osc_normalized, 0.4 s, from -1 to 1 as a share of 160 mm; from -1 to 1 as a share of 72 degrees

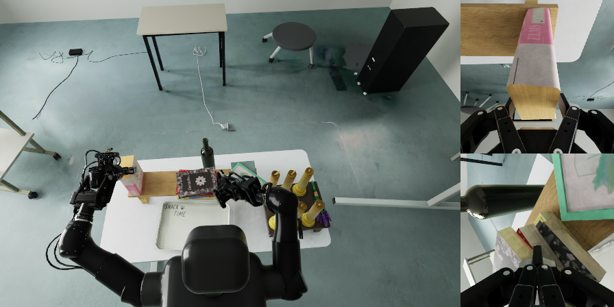R 497 -19 219, 59 39 -71, -58 -40 -71, 0. L 522 420 309, 58 0 -81, 0 100 0, 68. Camera -82 -48 1383, 53 -2 -85, -4 -100 0

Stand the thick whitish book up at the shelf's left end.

[-0.015, 0.253, 0.005, 0.001, 0.001, 0.000, 1.00, 0.004, -0.006, 0.011, 0.003, -0.006, 0.001, -0.59]
